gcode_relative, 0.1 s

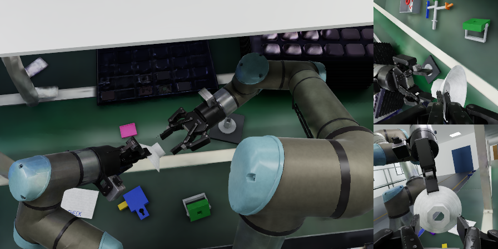R 398 17 233, -50 86 -12, 85 47 -23, 57. L 360 83 273, 36 -61 -71, -35 61 -71, 4. Camera 72 2 1024, 43 -5 -90, -11 -99 0

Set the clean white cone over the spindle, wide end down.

T1 G91 G1 X-0.3 Y0.9 Z0.2
T2 G91 G1 X0.0 Y0.0 Z0.0 A0.0 B0.0 C0.0 S0.0
